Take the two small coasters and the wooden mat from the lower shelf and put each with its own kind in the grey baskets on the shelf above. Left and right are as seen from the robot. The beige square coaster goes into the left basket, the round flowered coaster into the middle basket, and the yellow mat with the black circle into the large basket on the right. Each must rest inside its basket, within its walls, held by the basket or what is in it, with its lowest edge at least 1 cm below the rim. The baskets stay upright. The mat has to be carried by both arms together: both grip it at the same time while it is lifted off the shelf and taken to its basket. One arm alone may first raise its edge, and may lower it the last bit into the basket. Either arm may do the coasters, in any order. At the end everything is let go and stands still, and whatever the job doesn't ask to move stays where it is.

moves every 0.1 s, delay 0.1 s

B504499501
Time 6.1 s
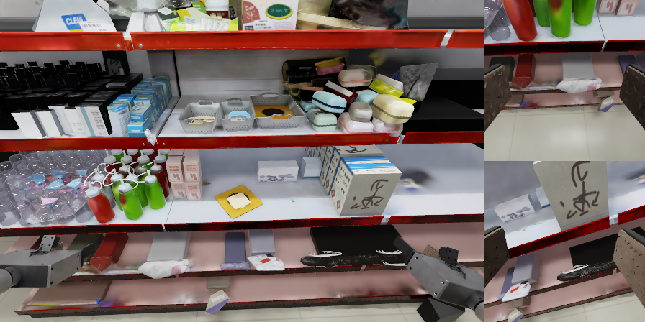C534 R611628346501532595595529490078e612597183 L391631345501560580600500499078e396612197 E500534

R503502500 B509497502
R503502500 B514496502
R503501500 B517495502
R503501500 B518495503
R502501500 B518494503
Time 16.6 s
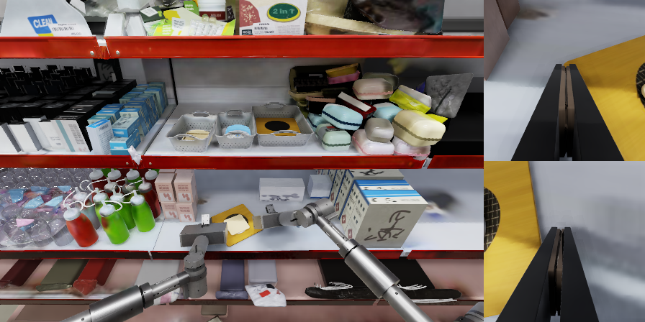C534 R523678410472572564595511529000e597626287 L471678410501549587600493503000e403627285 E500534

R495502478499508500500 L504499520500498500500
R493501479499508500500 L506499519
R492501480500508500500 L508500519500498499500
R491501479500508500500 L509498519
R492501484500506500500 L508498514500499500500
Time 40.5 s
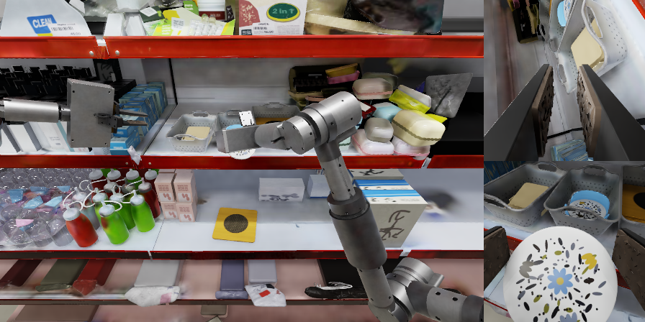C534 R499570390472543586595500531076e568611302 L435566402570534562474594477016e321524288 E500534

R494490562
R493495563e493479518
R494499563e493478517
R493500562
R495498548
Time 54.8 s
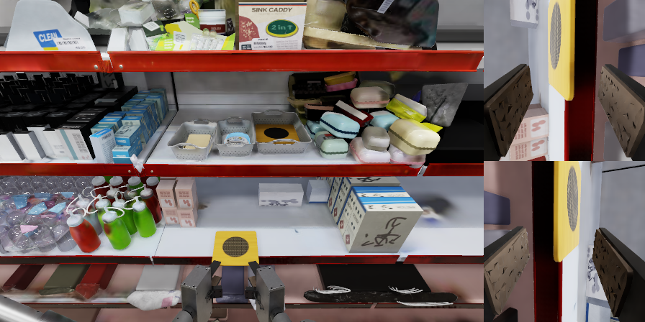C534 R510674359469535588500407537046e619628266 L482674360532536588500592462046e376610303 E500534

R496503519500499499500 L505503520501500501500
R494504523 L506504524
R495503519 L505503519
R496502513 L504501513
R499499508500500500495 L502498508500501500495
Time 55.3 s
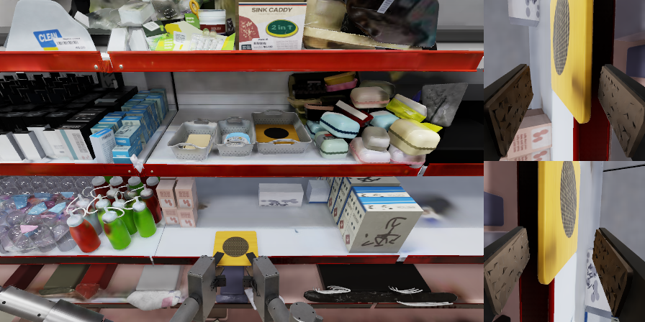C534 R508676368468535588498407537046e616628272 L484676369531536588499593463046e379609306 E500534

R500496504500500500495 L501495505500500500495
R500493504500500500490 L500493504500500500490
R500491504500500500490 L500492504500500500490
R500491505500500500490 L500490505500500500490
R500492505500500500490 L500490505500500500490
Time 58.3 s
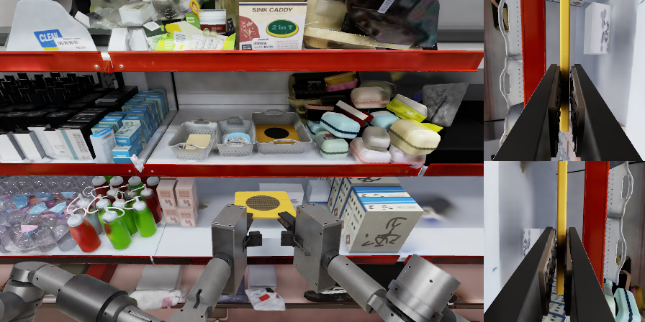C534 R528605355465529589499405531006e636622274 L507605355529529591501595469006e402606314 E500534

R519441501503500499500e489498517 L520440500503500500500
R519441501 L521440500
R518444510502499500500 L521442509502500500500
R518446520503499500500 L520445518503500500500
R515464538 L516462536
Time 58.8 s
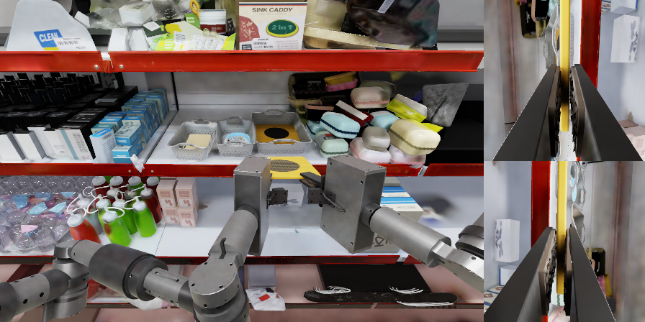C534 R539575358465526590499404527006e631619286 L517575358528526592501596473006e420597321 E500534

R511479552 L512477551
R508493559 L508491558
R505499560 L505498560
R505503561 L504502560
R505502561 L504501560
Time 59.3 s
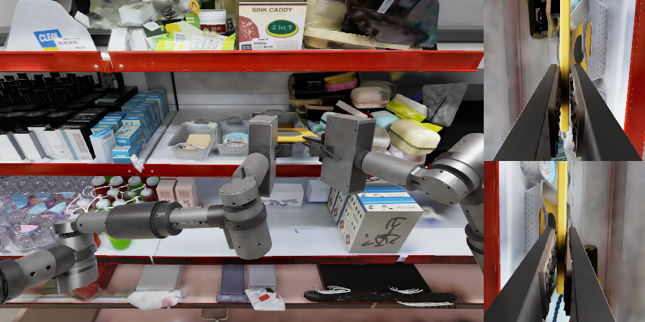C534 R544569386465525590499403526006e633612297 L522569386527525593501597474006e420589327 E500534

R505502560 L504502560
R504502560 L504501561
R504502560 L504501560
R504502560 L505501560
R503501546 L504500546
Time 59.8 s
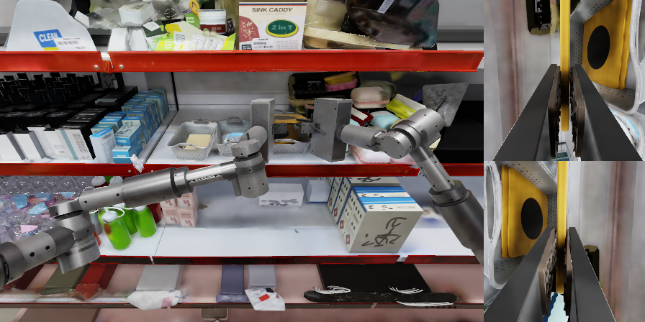C534 R546570418465525590499403526006e633606306 L524570418527525593501597474006e419582332 E500534

R502500532 L503498531
R501499516 L501499515
R500499505 L501498504
hold
hold
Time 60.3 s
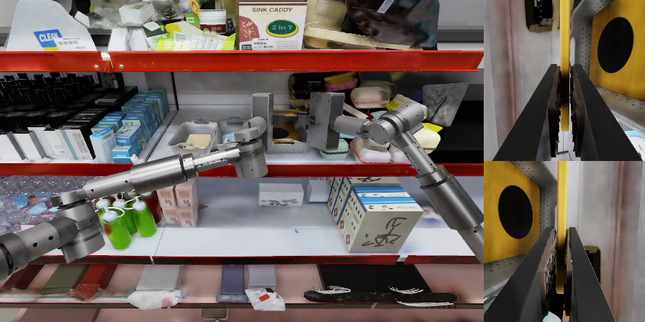C534 R547571430465525590499403526006e631603311 L525571429527525593501596474006e420578334 E500534

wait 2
R500505502 L500505501
R500510503499500500500 L500510503499500500500
R499515505498500499500 L500516506498500500500
R500519507498500499500 L500519507497500500500
R500520508498500500500 L499520507
R500521507497499500500 L499520507497500500500
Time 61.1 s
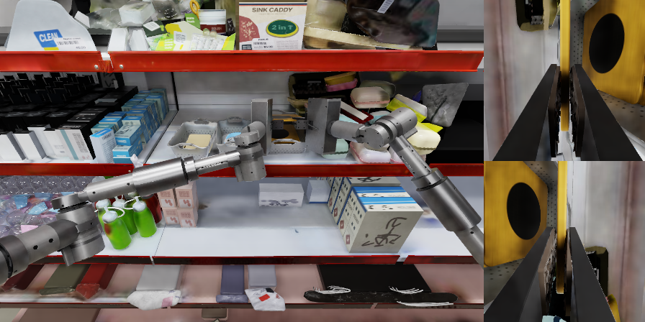C534 R547577432465527590498404528006e631603311 L525577432527527592501596471006e421579333 E500534

R500521507497500499500 L500521508497500500500
R500520508497500499500 L500520507497500500500
R499515506 L500515505
R500511504 L500511504
R500505502 L500505502
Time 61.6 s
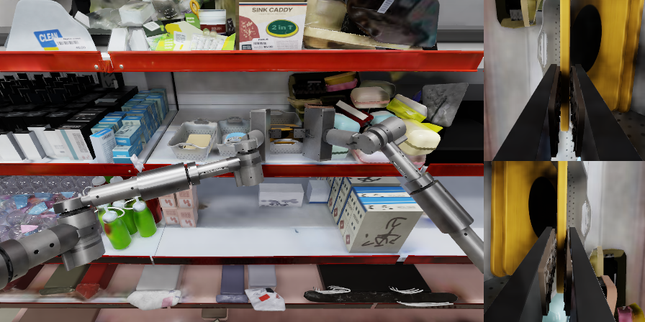C534 R547587436465531588498405532006e630604310 L525587435527531591501594467006e421580332 E500534

hold
hold
hold
R500500499500500500514 L500500500499500500514
R500500499500500500512 L500500500499500500513
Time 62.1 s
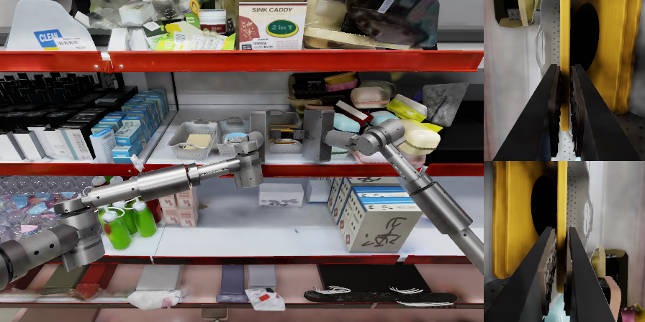C534 R547588436465531588497405532009e630604310 L525588436528531591501594467010e421580332 E500534

R500501499493501501505 L500501499494499499505
R500502498487500500500 L500503498488499499500
R499501497486500500500 L501501497486500499500
R501501498486501500500 L501501497486500499500
R500497491492500501500 L501496491492500499500
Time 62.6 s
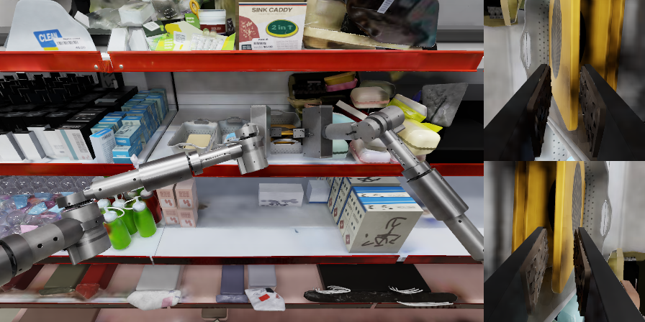C534 R547590435466546582496412548018e628601315 L525589435528545585501588453019e424577333 E500534

R500492485 L501491484
R500492482 L501491482
R501492482 L500493483
R502484480 L500485481
R503476479 L499476478
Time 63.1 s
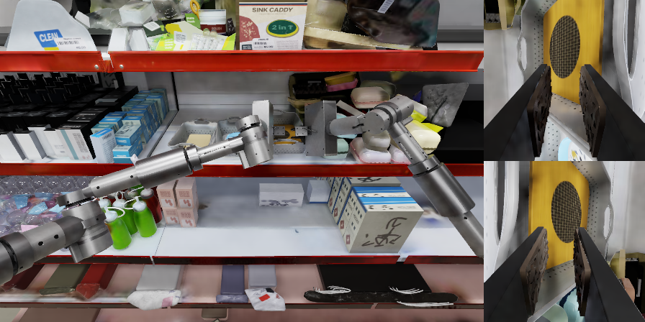C534 R547586427465550579496414551018e630599315 L526585426528549582501586449019e424577334 E500534

R509477464 L493478463
R515481450 L489482449
R519488445 L485488444
R519491444 L485491443
R516494457 L488494457
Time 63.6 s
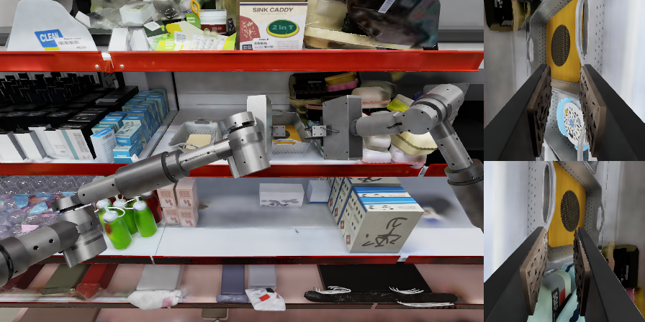C534 R552577407465549580496414551018e636600311 L522576406529549582501586449019e420580333 E500534

R511496470 L492496470
R505498485 L496498485
R502499496 L499499496
hold
hold
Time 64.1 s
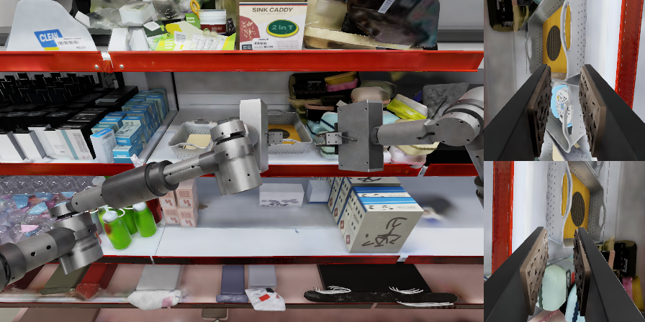C534 R556575394464549580496414551018e642601306 L518573392529549582501586449019e419583332 E500534

hold
hold
hold
hold
hold
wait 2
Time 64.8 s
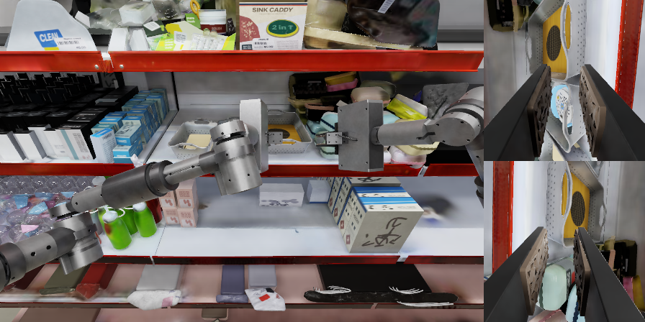C534 R556575394465549580496414551018e642601306 L518573392529549582501586449019e419583332 E500534

hold
hold
hold
hold
hold
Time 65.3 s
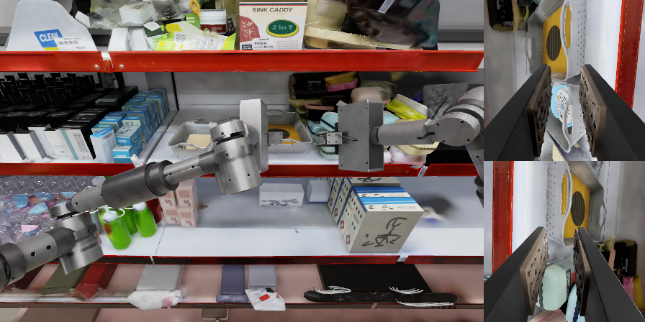C534 R556575394465549580496414551018e642601306 L518573392529549582501586449019e419583332 E500534

done
